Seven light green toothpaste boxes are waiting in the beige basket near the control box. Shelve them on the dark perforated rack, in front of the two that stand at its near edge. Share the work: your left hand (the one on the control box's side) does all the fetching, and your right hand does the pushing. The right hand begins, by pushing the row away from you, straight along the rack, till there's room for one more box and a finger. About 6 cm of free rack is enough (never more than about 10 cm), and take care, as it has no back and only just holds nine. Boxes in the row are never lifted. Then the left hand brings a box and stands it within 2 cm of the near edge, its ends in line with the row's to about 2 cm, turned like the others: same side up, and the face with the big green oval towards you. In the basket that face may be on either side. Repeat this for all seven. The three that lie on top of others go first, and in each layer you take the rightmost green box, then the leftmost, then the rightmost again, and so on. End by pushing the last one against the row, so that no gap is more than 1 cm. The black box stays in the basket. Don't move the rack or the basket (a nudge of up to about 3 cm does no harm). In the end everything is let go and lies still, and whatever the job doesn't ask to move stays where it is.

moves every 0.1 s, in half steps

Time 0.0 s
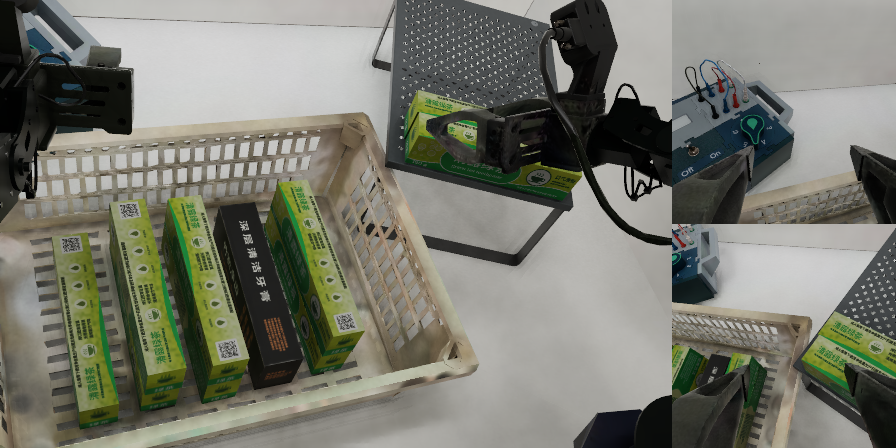C551 R561619380447561559582520554069 L470611370497542591599492507069

R502500498498502502500 L504502501497504505500
R502500498496502501500 L508502500494508509500
R504500499494502501500 L520504500489516516500
R506498499494504501500 L530502502487524524500
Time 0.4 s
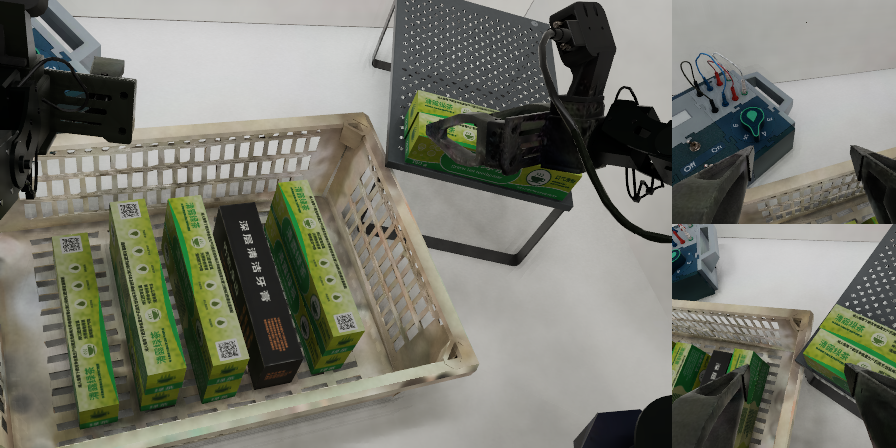C551 R562620379447563557583523552069 L471613369499547588600499502069

R508496500493506503500 L538500506486528528500
R508492502493506503500 L542500506484532527500
R508490502491506502500 L542498506484534527500
R510490502489508502500 L542498504484534527500
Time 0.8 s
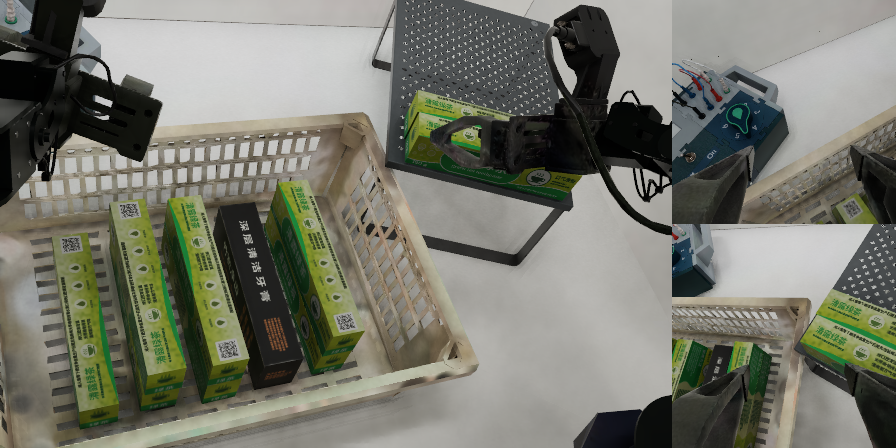C551 R563621377449567554584528546069 L476615369505557582597515483069

R509486504492508500500 L542500504485534523500
R509484504492508500500 L542500504485534523500
R509484504492510498500 L542498504485534522500
R509484504492510498500 L542498504485536522500
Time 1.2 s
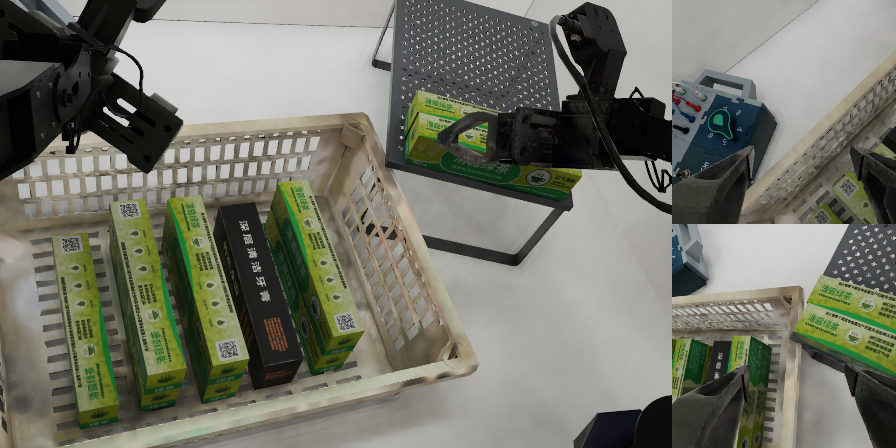C551 R565622376452572551587531538069 L482617369512567573588527461069

R509486504495510497500 L542498504487536522495
R507486504495510497500 L542498504488536520495
R505484503495508497500 L542498503488538520495
R504486501497508495500 L542498503488538520500
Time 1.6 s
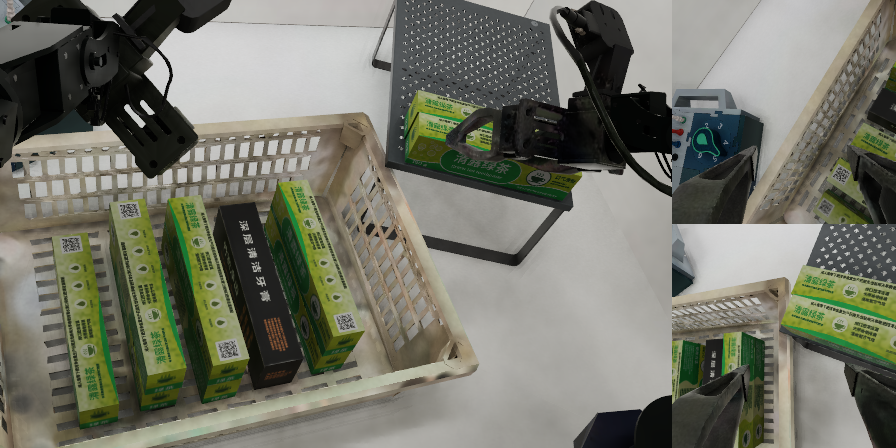C551 R567622375457576549590532530069 L487618369517574565575533443064

R505486503497510495500 L542496504488538518500
R504486501499508494500 L542496504488538518500
R504486503499508494500 L542496504489538516500
R504488503499508494500 L540496504489540514500
